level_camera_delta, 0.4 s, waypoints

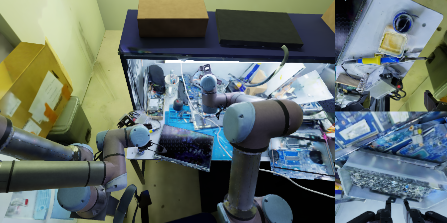R 289 856 796, 27 65 71, -93 1 36, 22. L -148 870 448, -19 82 54, -94 0 -33, 87. Camera 992, 2 84 54, 100 -2 0

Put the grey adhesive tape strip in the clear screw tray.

R429511370470479504499 L500500500500500500501
